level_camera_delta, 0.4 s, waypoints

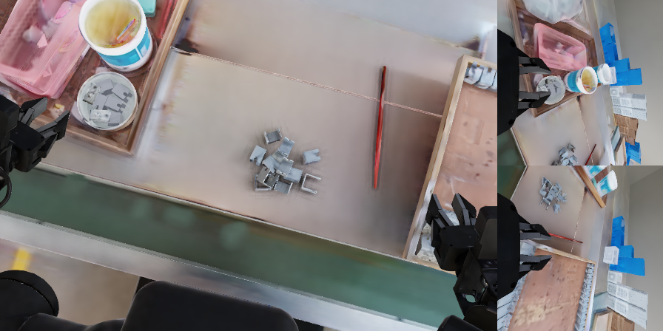R 334 921 84, -3 65 76, 100 3 2, 33. L -344 928 245, 34 63 69, 87 7 -50, 38. Camera 1111, 0 99 16, 100 0 0

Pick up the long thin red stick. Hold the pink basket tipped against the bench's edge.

R444550590491507499499 L472540555498498510499
